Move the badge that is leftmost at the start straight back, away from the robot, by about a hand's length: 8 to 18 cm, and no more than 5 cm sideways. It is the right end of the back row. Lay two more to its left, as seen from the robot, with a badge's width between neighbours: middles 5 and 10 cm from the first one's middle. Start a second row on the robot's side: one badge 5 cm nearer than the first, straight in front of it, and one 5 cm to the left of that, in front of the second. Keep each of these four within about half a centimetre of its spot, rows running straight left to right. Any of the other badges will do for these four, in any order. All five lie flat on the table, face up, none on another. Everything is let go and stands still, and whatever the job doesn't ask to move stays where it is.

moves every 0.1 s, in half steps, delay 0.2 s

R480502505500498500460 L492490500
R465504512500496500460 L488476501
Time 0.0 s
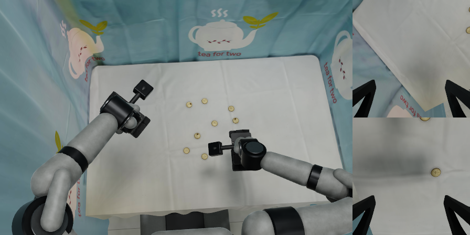C571 R548783314502600498496502600089e602695266 L458738335497596529578520441089e437651253

R433508520502492500464 L474460500
R420510529502490500485 L466444504
R390518533502488502500e435542586 L469446508
R375524538502488502500e416548593 L478456507
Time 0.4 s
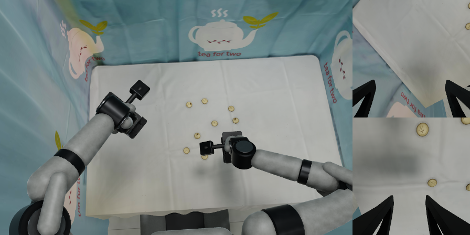C571 R536785316501600498492503600039e597700274 L454734333497596527578519440089e436650250

R370536536502486502500 L490476501
R376548532502486502500 L496482506
R410562525502488502500 L500488506
R435572510500488502500 L500490506
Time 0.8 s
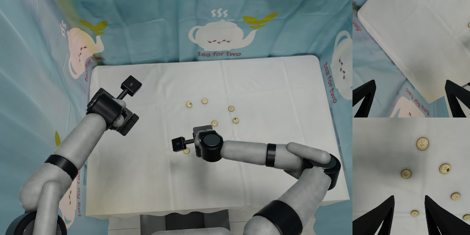C571 R512791325501600500483500599039e582710289 L451730333497596528578519441089e436650247

R468564506500492500500 L500490504
R488552505502494500500 L500490504
R498536506 L502492504
R502530504 L500494502
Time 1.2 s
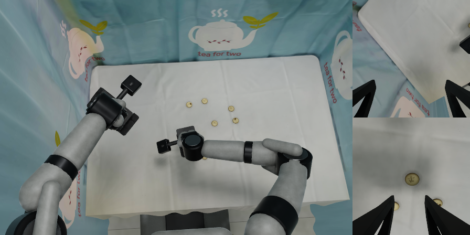C571 R504803326501600500477501597039e573719294 L451729334497596528578520441089e436649247

R504522506
R502516504
R502510504
R502506504
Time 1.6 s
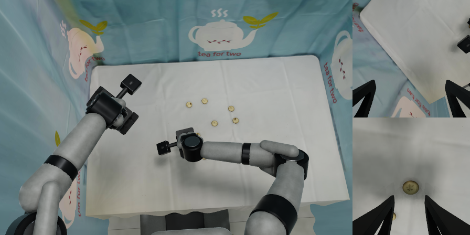C571 R504808325500600500477501597039e572722293 L451728334497596529578520441089e436649247

R504504506
R504502506
R504502506
R504502506
R504502504
R504502502
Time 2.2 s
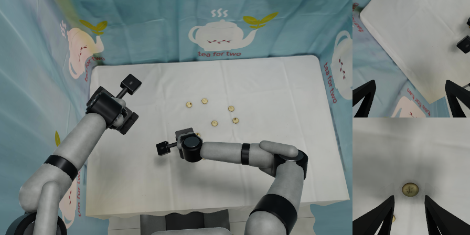C571 R503808326500600500476500597039e572723293 L451728334497596529578520441089e436649247

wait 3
R502510500
R502518498
R504518496
R502514498
R500512500
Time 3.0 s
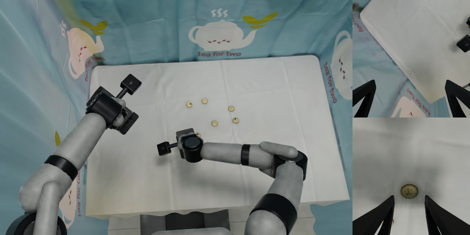C571 R504811326500600500476500597039e572724293 L451728334497596529578520441089e436649247

R500510498
R496508498
R496508498
R498508498
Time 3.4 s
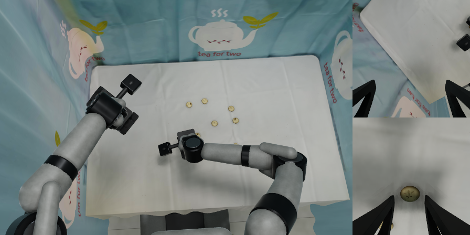C571 R505813326501600500477500597039e572725293 L451728334497596529578520441089e436649247

R498508498
R498506500
R498508498
R496508498498500500495
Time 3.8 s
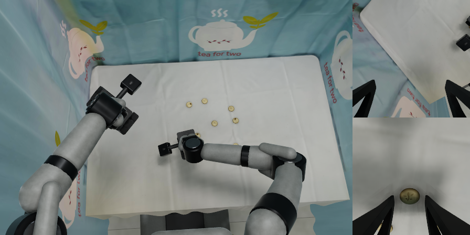C571 R505813326501600501477500597040e572725293 L451728334497596529578520441089e436649247

R498508498498500500495
R498506496500500500493
R500506496500500500493
R500504494500500500493
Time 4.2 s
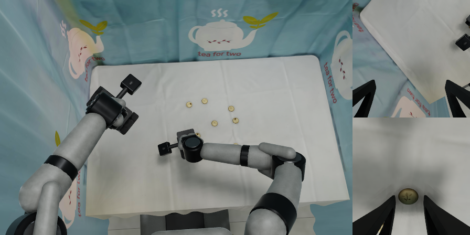C571 R505813326501600500477500597035e571725293 L451728334497596529578520441089e436649247

R500504494500500500493
R500506496500500500493
R500504494500500500493
R500504496500500500493
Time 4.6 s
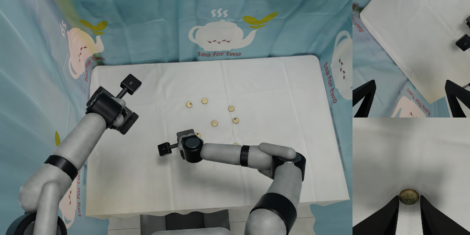C571 R504813326500600500477500597024e572725293 L451728334497596529578520441089e436649247

R502504496498500500495
R502504496498500500495
R500488498500500500507
R500472502
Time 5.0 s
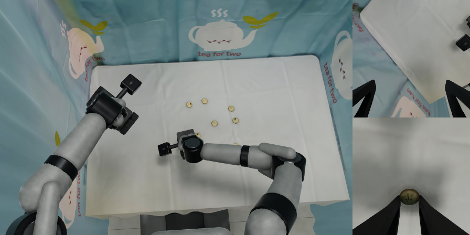C571 R504813326500600500477500597023e572725293 L451728334497596529578520441089e436649247

R498456528
R501446552
R498456592
R495472612
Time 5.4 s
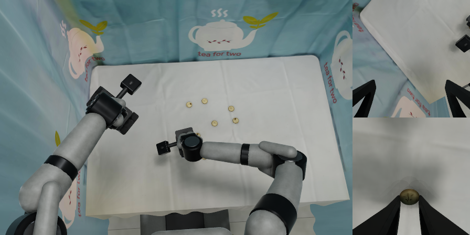C571 R504806333500600501476499597023e569722295 L451728334497596529578520441089e436649247

R490496602
R487508583
R487520551
R488526529
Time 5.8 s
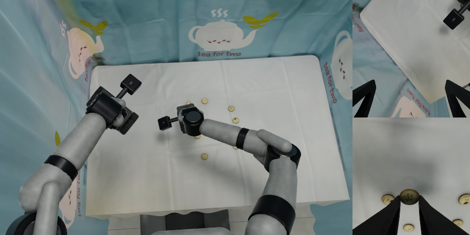C571 R504805352501600501477499597023e564720298 L451728334497596529578520441089e436649247

R490528505
R492524498
R494514498
R496510502
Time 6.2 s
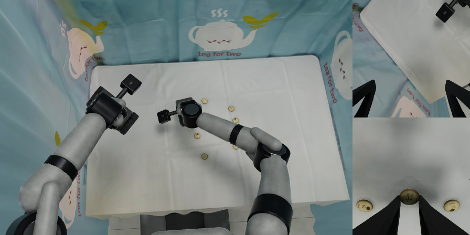C571 R504810356501600500477500597023e560723299 L451728334497596529578520441089e436649247

R494508500
R494506502
R494502500
R496498500
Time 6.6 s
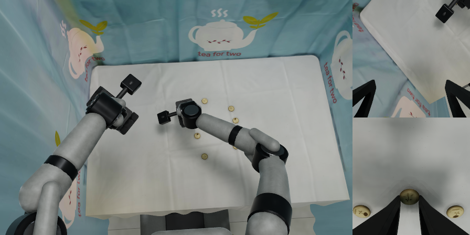C571 R503812356501600500477500597023e559724299 L451728334497596529578520441089e436649247

R496496502
hold
R496498502
R496498500
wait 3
R500500500500500500517
R500500500500500500517
R504486500500500500511
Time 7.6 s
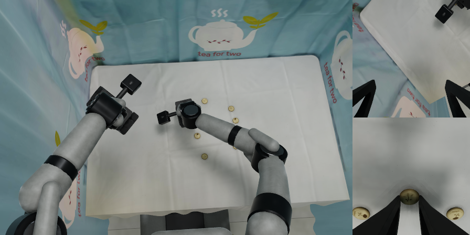C571 R503812356501600500477500597028e559724299 L451728334497596529578520441089e436649247

R508470498
R532460496
R566458496
R609476493496504496500
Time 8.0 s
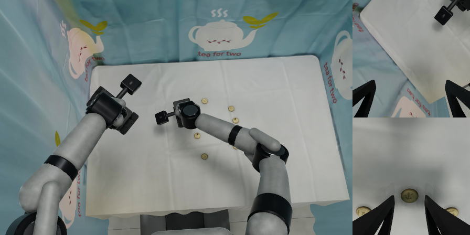C571 R504806356498600502474498597039e564721297 L451728334497596529578520441089e436649247

R627492488
R619508487
R601518488
R563524488
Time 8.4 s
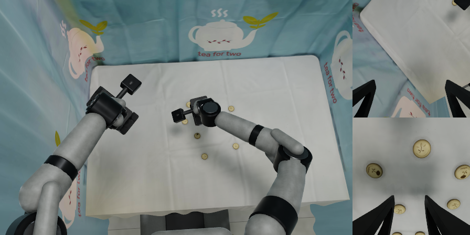C571 R523804355500600501476500597039e574716294 L451728334497596529578520441089e436649247

R539528488
R517530489
R506524492
R504514494
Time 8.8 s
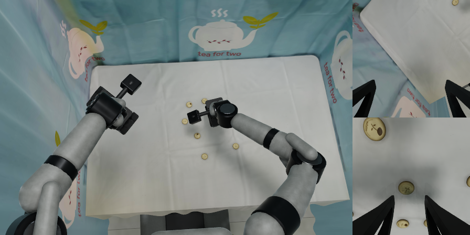C571 R531808354500600501476500597039e580716291 L451728334497596529578520441089e436649247

R500506496
hold
hold
hold
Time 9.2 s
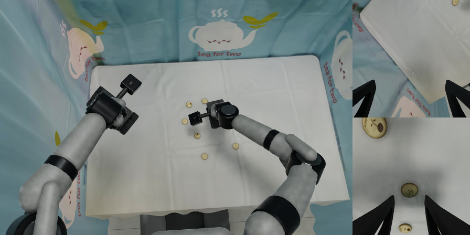C571 R532809354501600500477500597039e580717291 L451728334497596529578520441089e436649247

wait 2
R500508498
R500512496
R500514496
R500510498
R500510498
R500510500
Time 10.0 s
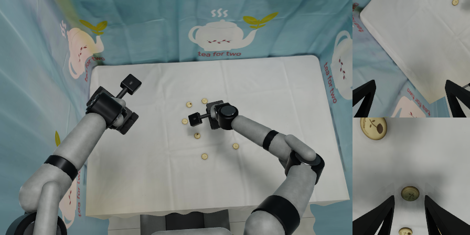C571 R532811353500600500477500597039e579718291 L451728334497596529578520441089e436649247

R500510498
R500508498
R500506500
R502506500
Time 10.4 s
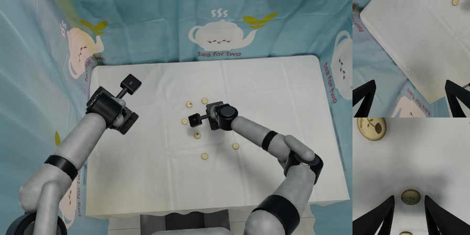C571 R532813353500600500477500597039e579719291 L451728334497596529578520441089e436649247

R502504500500500500495
R502504500500500500495
R500504498500500500493
R502504496500500500493
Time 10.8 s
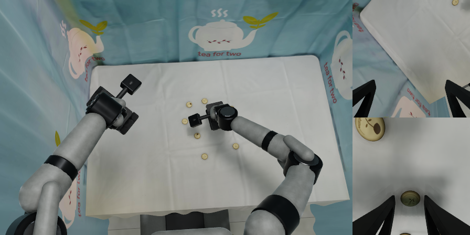C571 R532813354500600500476500597033e579719291 L451728334497596529578520441089e436649247

R502504496500500500493
R502502498500500500493
R500502498500500500493
R500502498500500500493
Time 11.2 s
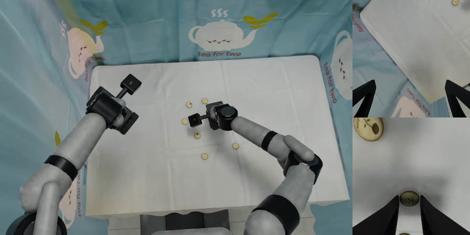C571 R532813354500600500477500597025e579719291 L451728334497596529578520441089e436649247

R502502498500500500493
R502502498500500500495
R496486498500500500495
R492472500500500500507
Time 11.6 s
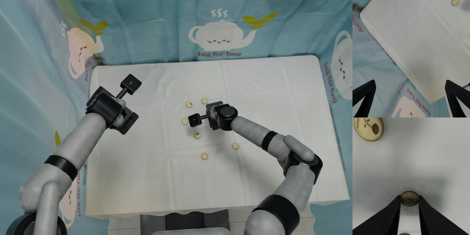C571 R532813354500600500477500597023e579719291 L451728334497596529578520441089e436649247

R466454500
R454444505
R413448509
R377460507
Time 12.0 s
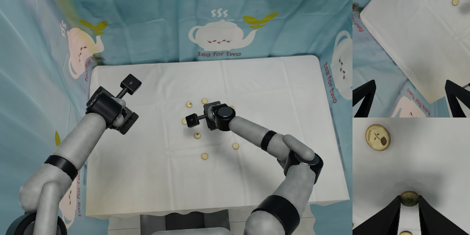C571 R529808353501600500477500597023e576718293 L451728334497596529578520441089e436649247

R360480503
R365492506
R389508505
R402516502
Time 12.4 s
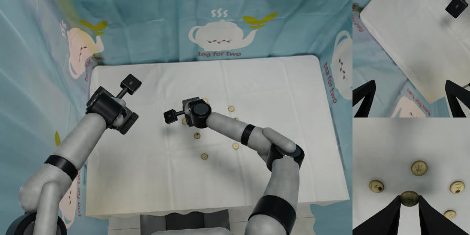C571 R504804355500600501476499597023e564719298 L451728334497596529578520441089e436649247

R436526496
R460528500
R482522503
R496518504
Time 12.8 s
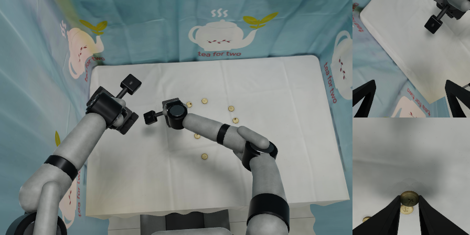C571 R490808355500600500476500597023e551724300 L451728334497596529578520441089e436649247

R498512504
R496508504
R494504504
R496502504
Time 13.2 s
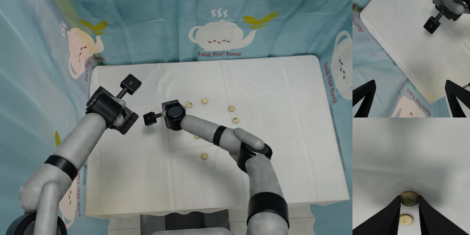C571 R490812355501600500477500597023e549726300 L451728334497596529578520441089e436649247

R498498504
R498496504
R498494506
R498494506
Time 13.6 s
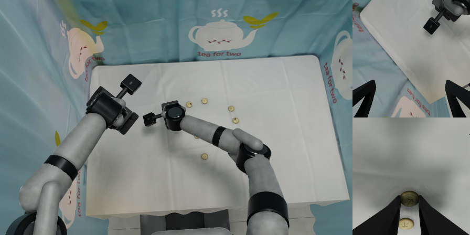C571 R490813355500600500476500597023e548727300 L451728334497596529578520441089e436649247

R498494504
R498496504
R498496502
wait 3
R502500500500500500517
R502500500500500500517
R504488502500502500511
R506476504
R517462521
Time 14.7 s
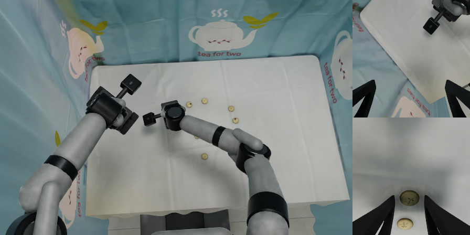C571 R489813355500600500476500597039e549726300 L451728334497596529578520441089e436649247

R538460534
R561470554
R574484567
R574504563
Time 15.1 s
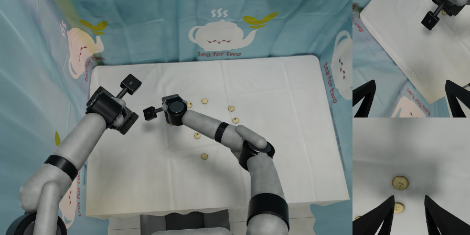C571 R495805363499600501476499597039e550722301 L451728334497596529578520441089e436649247

R563514552
R536522530
R517524517
R496524500
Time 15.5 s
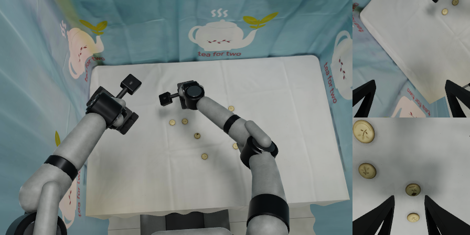C571 R508806374501600502478498598039e550721302 L451728334497596529578520441089e436649247

R492520494
R496512498
R498506498
hold
